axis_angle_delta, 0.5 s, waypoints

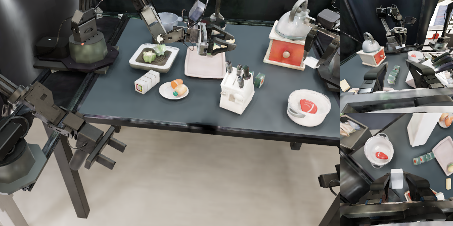R -108 -292 135, -25 32 -91, 58 80 12, 35. L -76 -46 161, 12 -99 -1, -99 -12 -1, 53. Camera -965 26 615, 75 10 -65, 14 -99 0

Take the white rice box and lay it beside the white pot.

right position: -0.9 -2.5 -1.9; rotation: -0.50 -0.54 0.67 18.0; gripper: 0.0
left position: 0.0 0.0 0.0; gripper: 5.4
